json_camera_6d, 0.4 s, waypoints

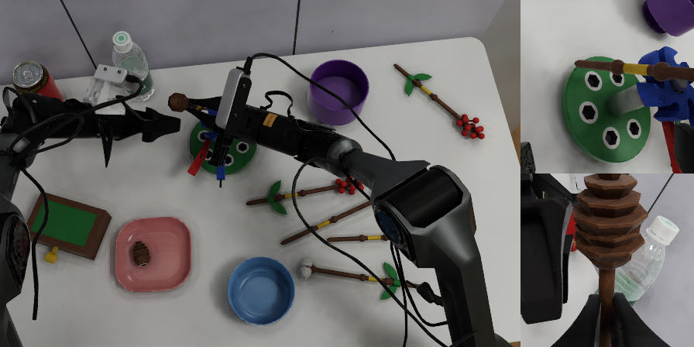R -114 -112 962, -91 -31 29, 29 -95 -10, 7. L -177 -91 1011, 73 -4 68, 67 18 -72, 85. Camera 1018, 0 -35 -94
{"right": {"position": [-0.114, -0.112, 0.962], "rotation": [-0.304, 0.011, -0.953, 0.293, -0.950, -0.104], "gripper": 0.007}, "left": {"position": [-0.177, -0.091, 1.011], "rotation": [0.090, -0.983, -0.162, 0.675, 0.180, -0.716], "gripper": 0.085}}

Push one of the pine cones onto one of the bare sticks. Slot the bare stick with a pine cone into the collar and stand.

{"right": {"position": [-0.116, -0.112, 0.965], "rotation": [-0.314, 0.014, -0.949, 0.285, -0.952, -0.109], "gripper": 0.000}, "left": {"position": [-0.177, -0.091, 1.011], "rotation": [0.089, -0.983, -0.163, 0.675, 0.180, -0.715], "gripper": 0.085}}
